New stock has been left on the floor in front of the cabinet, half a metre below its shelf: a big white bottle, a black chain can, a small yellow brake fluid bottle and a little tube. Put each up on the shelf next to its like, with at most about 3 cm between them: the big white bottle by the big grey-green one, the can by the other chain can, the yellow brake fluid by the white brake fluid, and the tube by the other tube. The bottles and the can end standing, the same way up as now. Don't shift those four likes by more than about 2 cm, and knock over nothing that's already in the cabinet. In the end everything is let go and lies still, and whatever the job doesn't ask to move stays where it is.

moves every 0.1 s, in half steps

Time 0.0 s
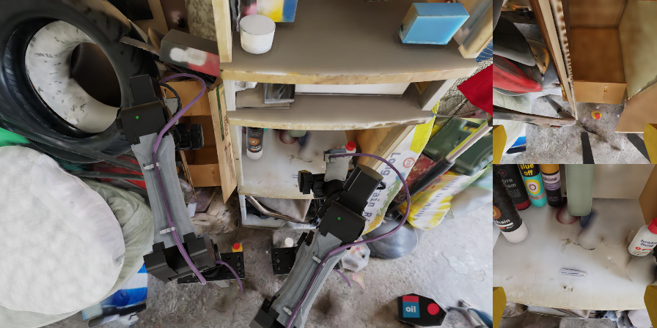C559 R552654338495554584600499506093 L450636350494588546600502510093

R511508498496504501500 L515506489500506498500
R519516496489508502500 L527512477500510498500
R536524493483516505500 L547524460501518496500
R545528491478518506500 L561524451505524495500
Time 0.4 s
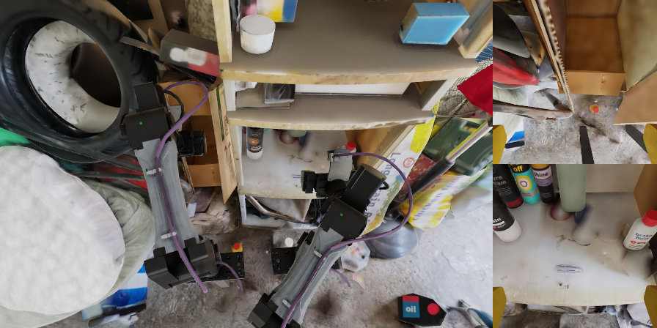C559 R556657338499558582600502500093 L453640345496590543600501507093

R547526487479518504500 L564520454507526495500
R546520485479518502500 L564524458507528495500
R546514485482518500500 L565530462507528493500
R550510484480518500500 L569538461505528493500
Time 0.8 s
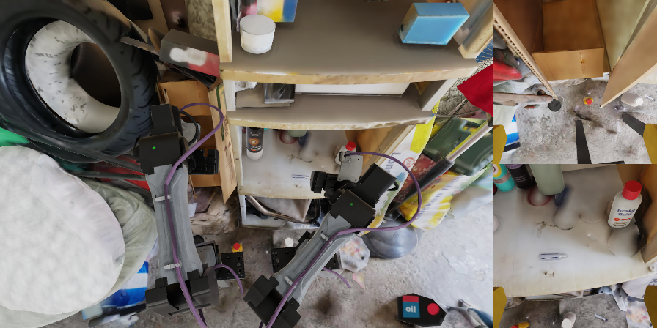C559 R564662336505566575599505488093 L463646337503590543600498496093

R538506485486514499500 L552524474505522493500
R538506485484514501500 L551524478505520493500
R538508483484514501500 L553532478506520491500
R549510481481518504500 L565546468504524489500
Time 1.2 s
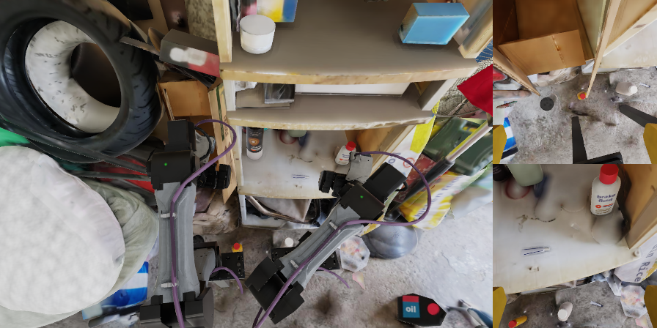C559 R571664335510572569598506479093 L471653331510591541599496484093

R536508483485512503500 L549528477504516489500
R535506480485512503500 L549528481507516487500
R537506479485512503500 L554536484505518487500
R545508476483516503500 L566552474503524486500
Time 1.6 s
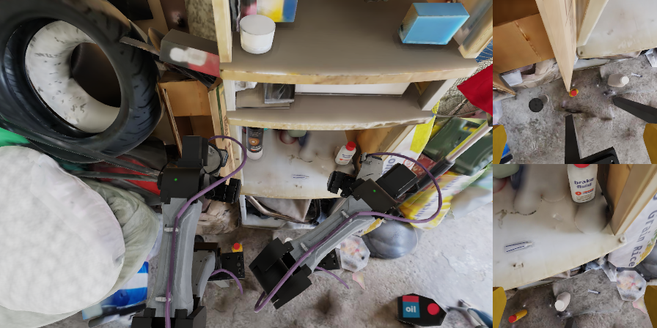C559 R578667333514577562595507470093 L478661326517590539596493473093

R534504482485512501500 L552532484505516487500
R533506480485510503500 L551532490505516487500
R539506479485512503500 L554536494505518485500
R548504475483516503500 L566552487503524484500
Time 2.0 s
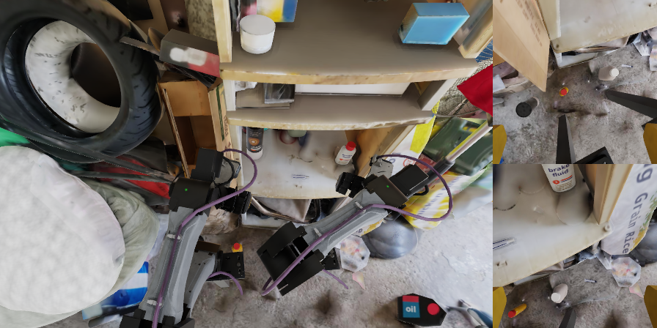C559 R584670331515582556593508464093 L485667323524590536593490464093

R533504480487510504500 L551536492505518487500
R533504480485510503500 L551534498505518485500
R537504477485512503500 L556538503505518485500
R546506474483514505500 L566554499503524484500
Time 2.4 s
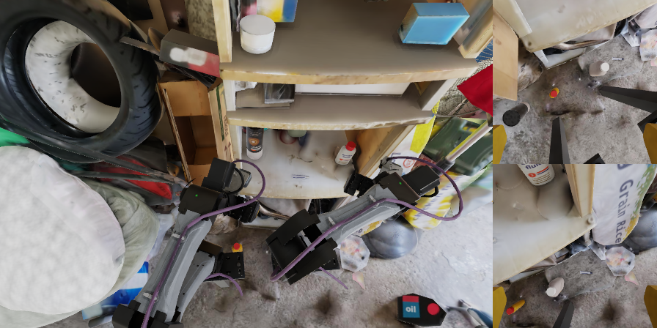C559 R591673328516586549589508456093 L493678320531590531587486452093

R533504478487510504500 L553538500505520485500
R531506478487510504500 L551538508505518485500
R535504476487510504500 L555544511505520485500
R544506474485514505500 L564560507503526486500
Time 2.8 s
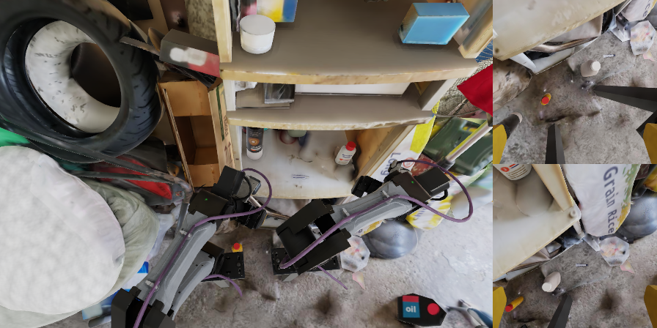C559 R597675325517589542586508449093 L499687320537589527581483444093

R535504478487510504500 L552544506502520488500
R531504478487510504500 L553542513505522485500
R535504476487512504500 L554546517509524484500
R544506474485514505500 L559560512509530484500
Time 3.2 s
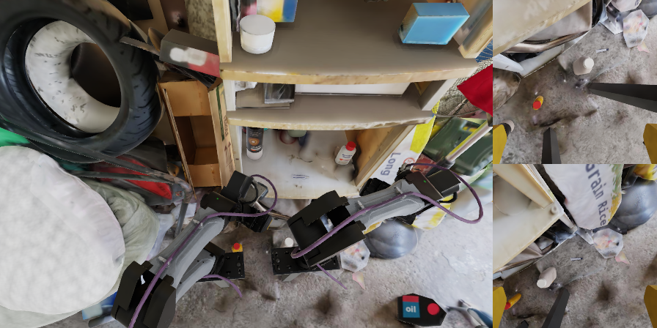C559 R603678323517592536583507444093 L505698320541589521575480437093

R533504478489512504500 L549540510509526485500
R533504478489512504500 L548538514511526484500
R536506474487514504500 L548544516514528482500
R542506476487516505500 L545554511511530484500
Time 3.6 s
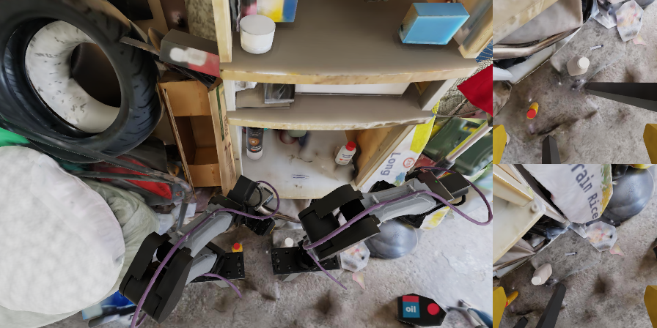C559 R608680320516594531580506440093 L509709320545588516569477431093

R544510472485518505500 L544562507511532484500
R547510469485520505500 L545558509516532483500
R538508473487516505500 L543542511516528483500
R540508471487518505500 L543544509516530481500
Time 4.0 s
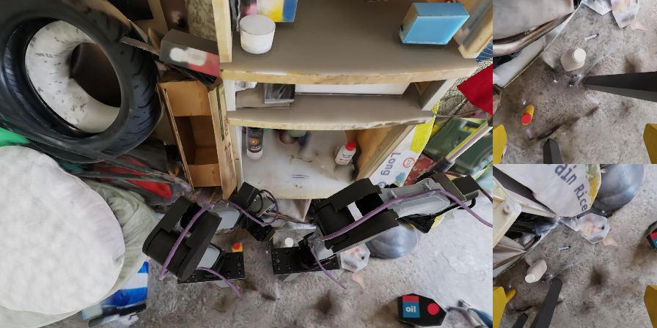C559 R615683317515596524575504434093 L511721319547587510561476424093

R543510470487518505500 L545548509518530479500
R534506474489516506500 L536538503516526483500
R532510472489516506500 L539540500516528481500
R534510472486516507500 L546540505519530477500
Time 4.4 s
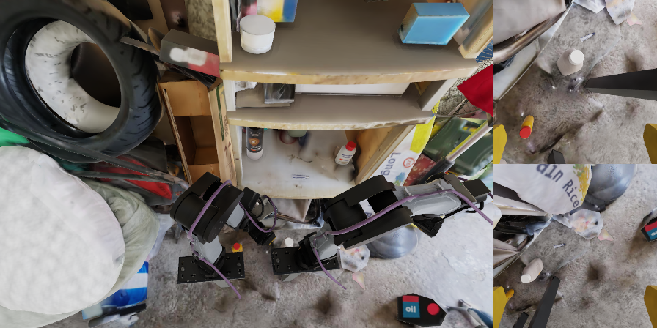C559 R620685314515597519571503430093 L514731318551586507553475419093

R541514467484518507500 L553558498516532479500
R541516467484520509500 L557562499519534477500
R524510472488516508500 L555528511521526476500
R522508474489514506500 L564526527526524473500
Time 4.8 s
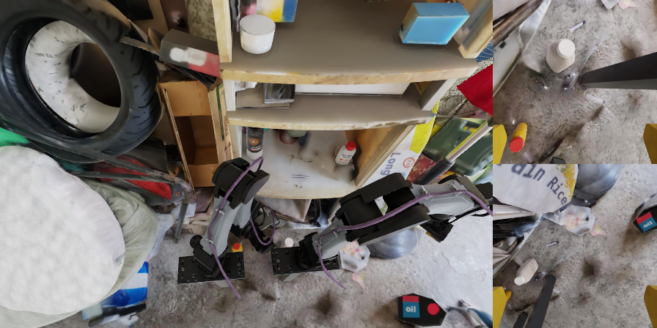C559 R627688311514598513566501425093 L517743314553584501543474413093

R521506476489512506500 L575530533528524471500
R523508478489512506500 L567536524523524476500
R519508477491512506500 L560542514521522478500
R515508476491512506500 L562544516521520476500
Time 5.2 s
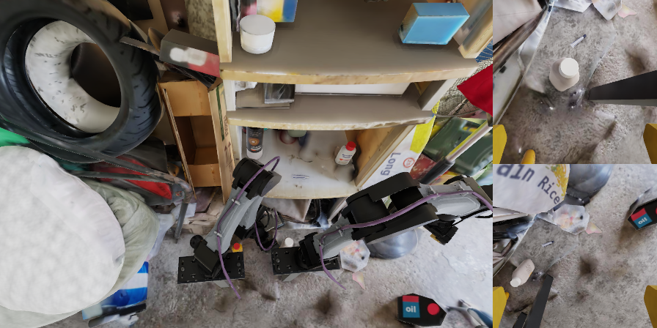C559 R631689309514599510564499423093 L524752317559581504534479408093

R517508477491512506500 L563554513521518478500
R518508479491510506500 L564558509522516480500
R516508481491510506500 L567554509524512480500
R512508480491510506500 L567558513526508483500
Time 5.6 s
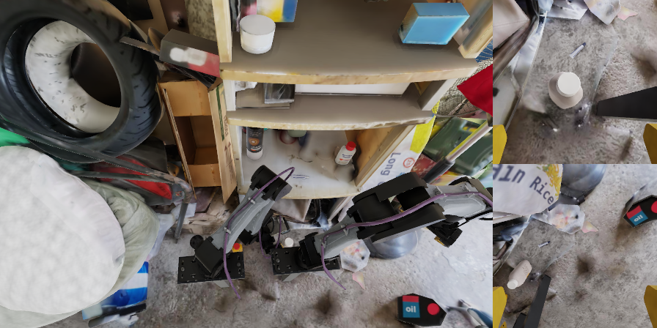C559 R634690308514599507562497421093 L531763317564577504526484405093

R507504483493510507500 L548538514519502485500
R505504483493508507500 L550536514519500485500
R505504483493508507500 L555536513519500485500
R505506483493508507500 L558546507519502487500
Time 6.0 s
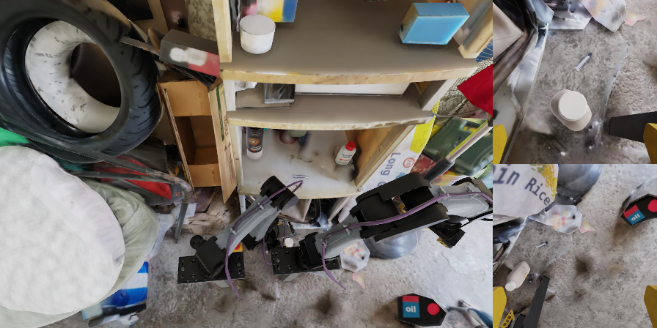C559 R636691307514599506560496420093 L538771318568573510522492403093

R503506484493508507500 L550540504516502489500
R501504486495506507500 L529520506510498492500
R498502487495506507500 L519520506507498493500
R496502487495506507500 L515522505505498493500
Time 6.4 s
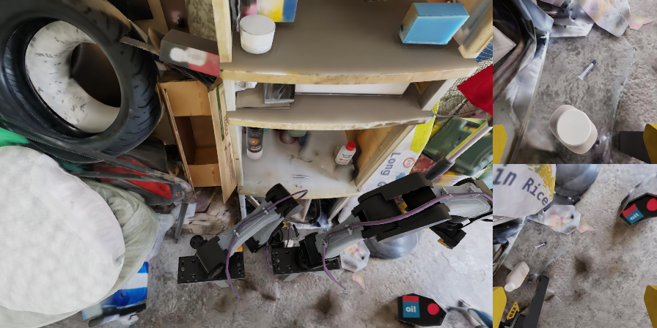C559 R637692306514599505559496420093 L545777319571570513521498402093

R496502487495506507500 L516526503505500495500
R495502487495506507500 L515524499505502495500
R494502489495504507500 L515518499503502495500
R494502489495504507500 L511518496
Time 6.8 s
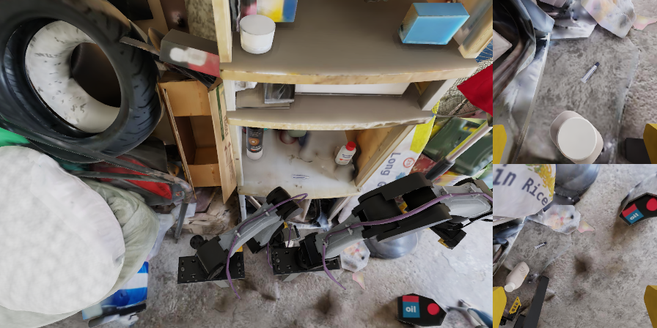C559 R637692306514599505559496419093 L546781319572568514520499402093

R494502489495504507500 L511518496
R494502489495504507500 L511518496503502496500
R494502489495504507500 L509516496
R492502488496504507500 L503514495
